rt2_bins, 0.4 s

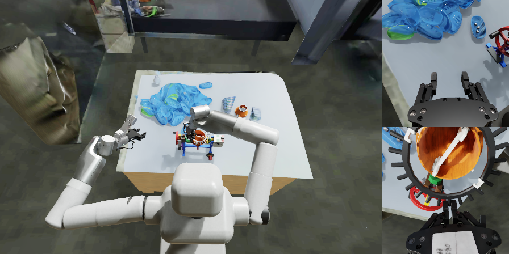R 423 44 228, 2 20 -98, -92 -38 -9, 4. L 437 317 236, 66 -38 -64, -50 -87 0, 40. Camera -122 19 1243, 51 1 -86, 3 -100 1

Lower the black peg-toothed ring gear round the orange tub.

0 128 130 116 107 133 130 255 128 128 128 128 128 128 109
